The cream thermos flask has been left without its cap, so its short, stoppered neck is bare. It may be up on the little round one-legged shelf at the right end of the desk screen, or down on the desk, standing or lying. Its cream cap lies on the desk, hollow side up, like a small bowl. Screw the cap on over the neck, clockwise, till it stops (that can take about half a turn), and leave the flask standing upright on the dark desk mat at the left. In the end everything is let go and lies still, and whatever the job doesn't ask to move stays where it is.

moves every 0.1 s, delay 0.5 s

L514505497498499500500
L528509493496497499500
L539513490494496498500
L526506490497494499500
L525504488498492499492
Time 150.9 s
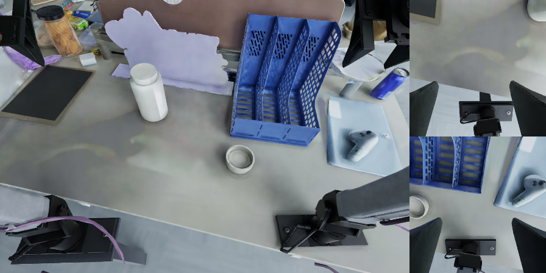C556 R584562339498587548600502501087 L407563335498587549600500504087

L529505486498491500492
L538508484496492499495
L525505487498492499500
L524505489498491499500
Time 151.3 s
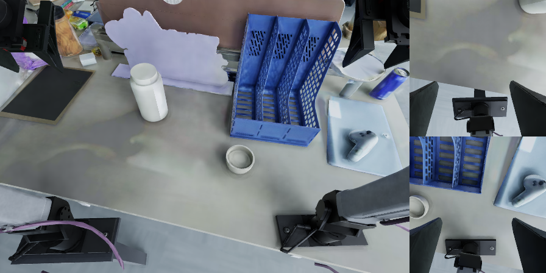C556 R584562339498587548600502501087 L417567334500590543600499502087

L528507488497491499500
L537510486496492499500
L525509490497492499500
L524511492496491499492
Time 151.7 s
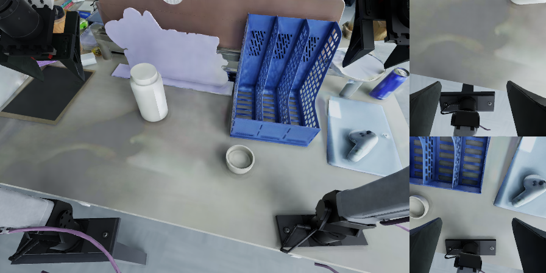C556 R584562339498587548600502501087 L428570331500592538600499505080

L528513492494491500492
L537516490493492500495
L527512493495492500500
L526510493496492499500
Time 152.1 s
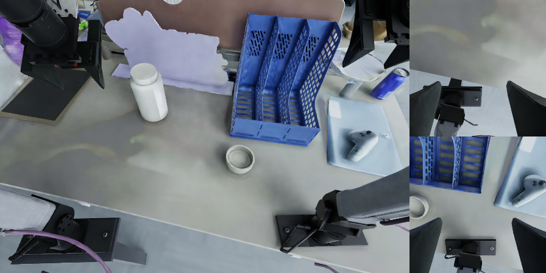C556 R584562339498587548600502501087 L437572328499593536600498508080

L529511492496492499500
L537514491495492499500
L527510494496493500500
L527510494496492500492
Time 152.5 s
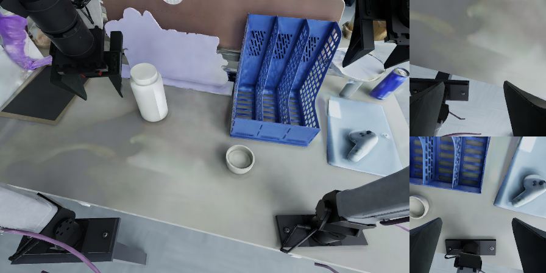C556 R584562339498587548600502501087 L447575325499595530599498512072

L531510494497493499492
L539512494497493498495
L529507497498494498500
L530508498499493497495
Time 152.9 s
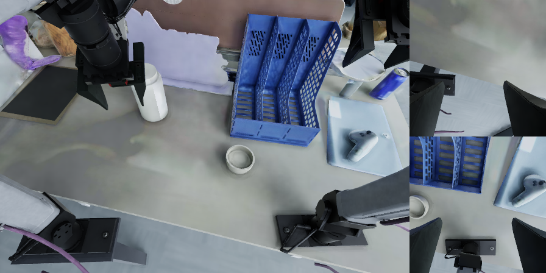C556 R584562339498587548600502501087 L459580322498597524599498517072

L535510498499494496495
L543514496497494496500
L534510497498495496500
L534511498498495496495
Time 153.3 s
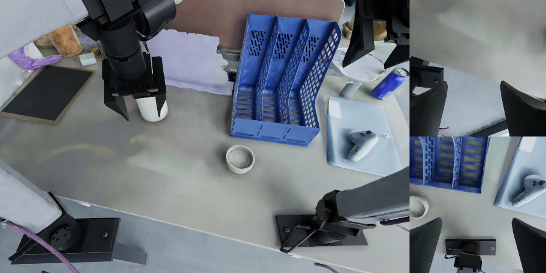C556 R584562339498587548600502501087 L468585319495598517598501521064

L536512498498495495495
L543518497497495495500
L533514497497495496500
L532514497497495496494
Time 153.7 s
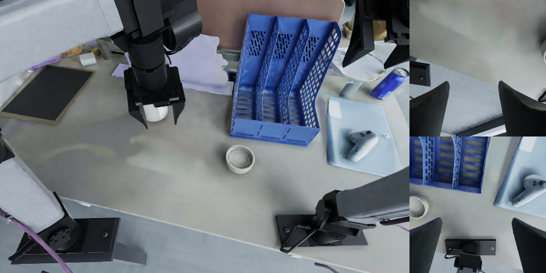C556 R584562339498587548600502501087 L477591317494599513597503525060

L536514498498495495494
L542520497497496495500
L532515496497497497500
L531516497497496497495
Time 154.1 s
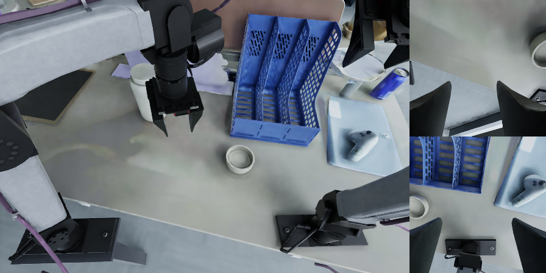C556 R584562339498587548600502501087 L486596317495599511596502527055

L535516499498496496495
L539520498497496495500
L531517496497497497500
L528513496497497497495
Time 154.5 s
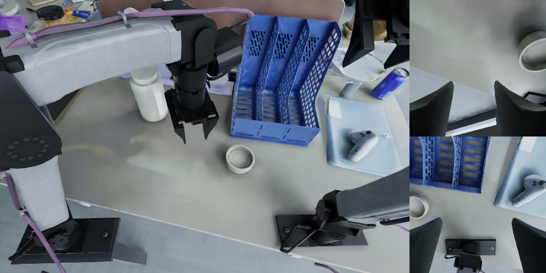C556 R584562339498587548600502501087 L496603315495600507595503531049

L527509498499497496495
L526509498499497496500
L522509498498497497500
L520507498498498497500
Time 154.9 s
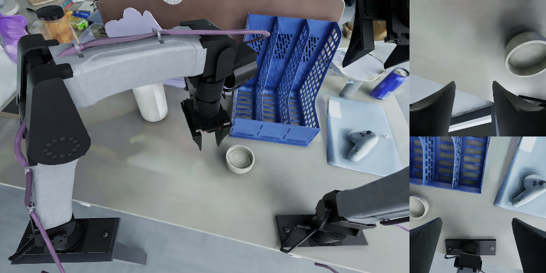C556 R584562339498587548600502501087 L504610315495600503594503533045

L518505498499498497500
L517504498499499497500
L517504498499499497500
L516504498499499497500
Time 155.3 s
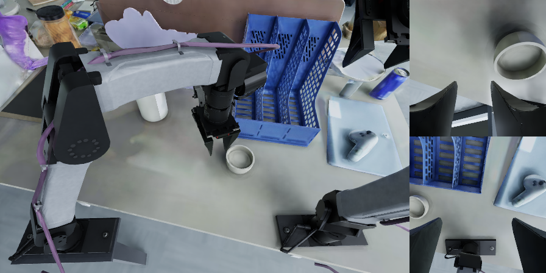C556 R584562339498587548600502501087 L510615314496600502594503535040

L516505498499499497500
L514503498499499497500
L512501498500499497500
L510499499500499497500
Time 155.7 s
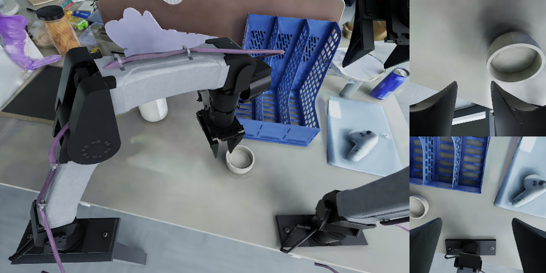C556 R584562339498587548600502501087 L513617314496600500593504536040

L509499499500499497500
L509499499
L509499499
L509499499
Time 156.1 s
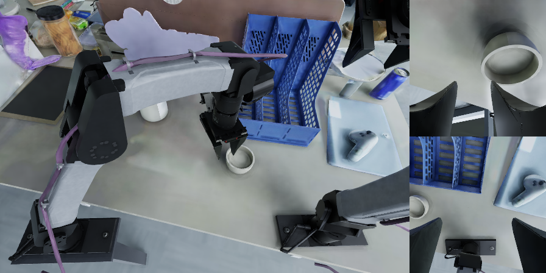C556 R584562339498587548600502501087 L515619314496600499593504537040

L509499499
L509499499
L509499499
L509499499
L507499498
L504500498
L502500499
hold
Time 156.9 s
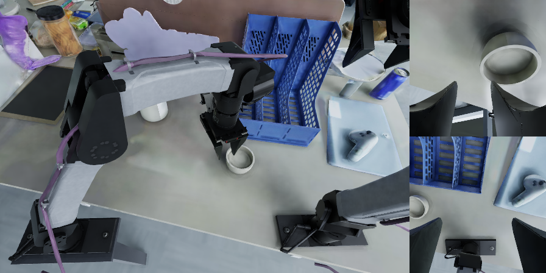C556 R584562339498588548600502501087 L516619314497600499593503537040

hold
L502505499
L504511498
L501518497
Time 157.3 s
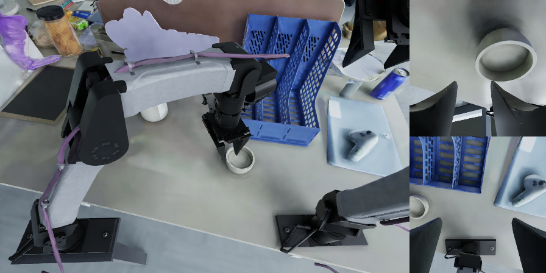C556 R584562339498588548600502501087 L517618313498600499593502537040

L497524495498500503500
L493522494498500504500
L493520495498500504500
L493517495498500503500
L493517496498500503500
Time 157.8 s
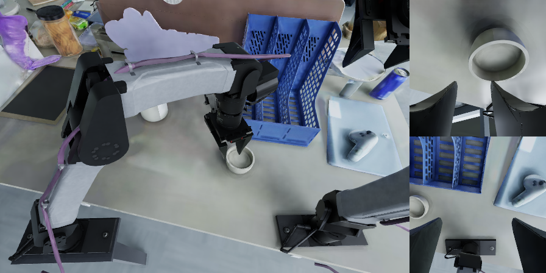C556 R584562339498588548600502501087 L519619314501600501593499538040

L492517496498500503500
L492514496498500503500
L492514496498500503500
L493515496498500503500
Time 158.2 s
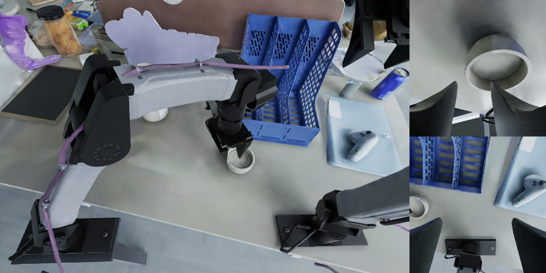C556 R584562339498588548600502501087 L520624314502600501593498537040

L492514496498500503500
L492512496498500504500
L492509496498500504500
L492508496499500503500
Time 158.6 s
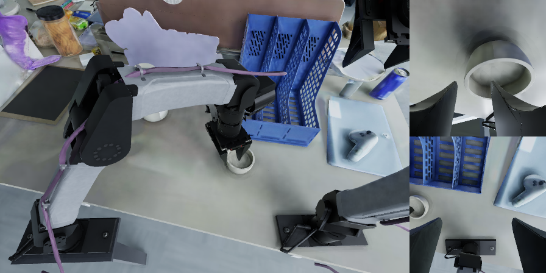C556 R584562339498588548600502501087 L520627314502600501593498537040

L493506497
L493506497499500503500
L493504497
L493504497
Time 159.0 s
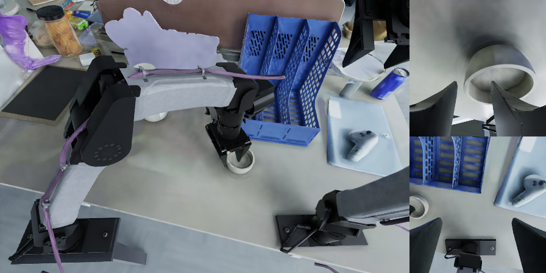C556 R584562339498588548600502501087 L520629314501600500593499537040

L493504497
L493504497
L493504497
L493504497
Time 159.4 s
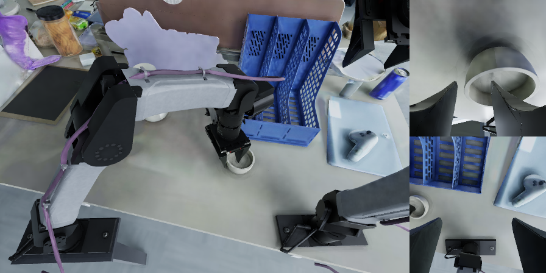C556 R584562339498588548600502501087 L520629314501600500593499537040

L493504497
L494504497
L495503497
L497501498
L497501498
L498500498
L498500498
L498500498
L498500498
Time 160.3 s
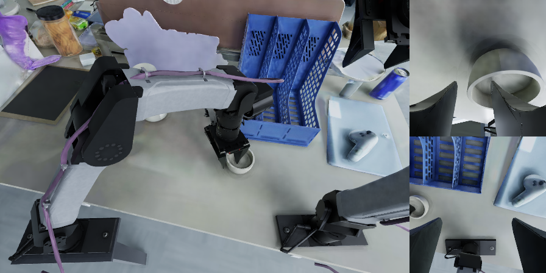C556 R584562339498588548600502501087 L519630313500600500593500537040

L498500499
hold
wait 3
L500499500500500500460
L500499500500500500460
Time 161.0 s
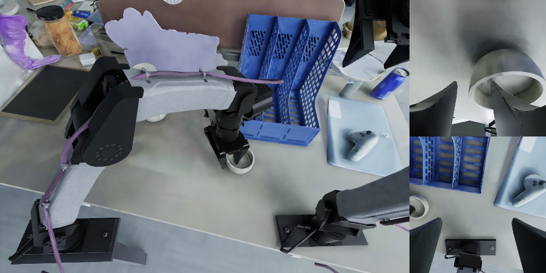C556 R584562339498588548600502501087 L519631313499600499593501537040

L500499501500500500482
hold
hold
hold
hold
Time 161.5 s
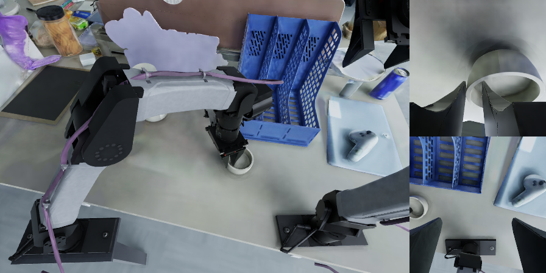C556 R584562339498588548600502501087 L519631313499600499593501537019

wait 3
R493500500505495500500 L500484501
R487500499510489499500 L500469501
R486498497510489499500 L506468504502501497498
R480493494513486499500 L508463509506504493498
R478493496515484500500 L503459509508506492498
R481495496512486500500 L501460509509507492498
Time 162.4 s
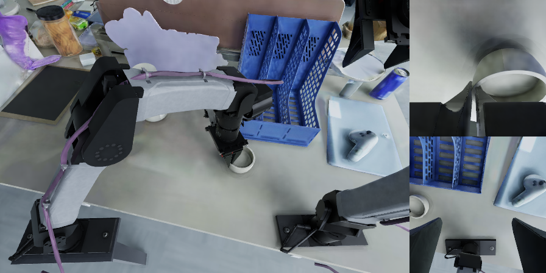C556 R584562339498588548600502501087 L519631313499600499593501537003

R479495495513484500500 L500457513514510489498
R476496497515482500500 L498457516518513486498
R472497495517479499500 L493461517520516486498
R471495494518478499500 L487466516520517489498
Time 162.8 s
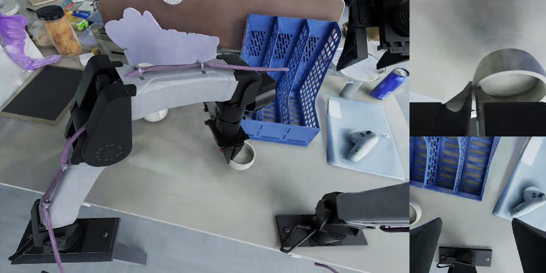C556 R581564340494582557599499511087 L517624312497600497593504537003

R471495493518478499500 L486470515520518490498
R471496494517478499500 L486472516521518490498
R470497494517478499500 L485471517521517490498
R470497494517477499500 L483471518521516491498
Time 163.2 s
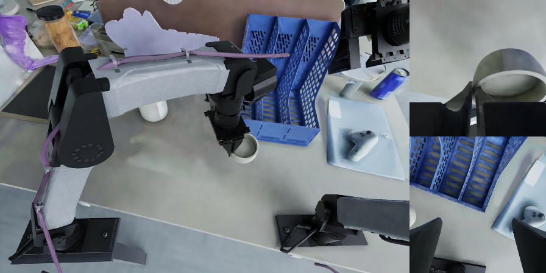C556 R576564339486573567597495525087 L518615314507599508596491528003

R470497493517477499500 L483471519521516491498
R470497493517477499500 L484471518521517491498
R469497493517477499500 L484472517521517491498
R469498492517477499500 L484472516520517491498
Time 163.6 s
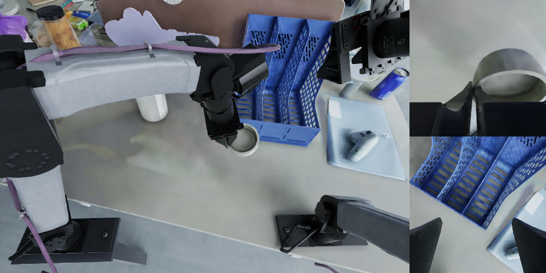C556 R569564339473560576590487542087 L516609317523595522597475508003

R470498492517477499500 L485472514520517490498
R470498491518477499500 L486472513520518490498
R469497491518477498500 L487472510519519490498
R469498490517477498500 L487472510519519490498
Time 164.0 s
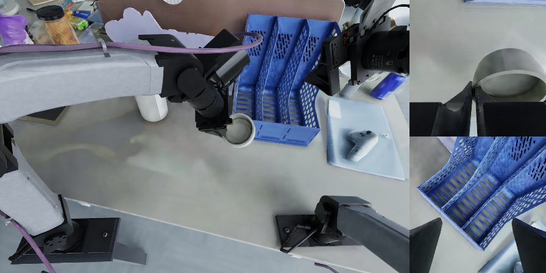C556 R562564338460548578580477555087 L514603320536587533593466489003

R470498490517477498500 L488472509519519490498
R471499490517477498500 L488473508520519490498
R470499489517476498500 L489472507520520489498
R470498488517476498500 L489472506520520489498
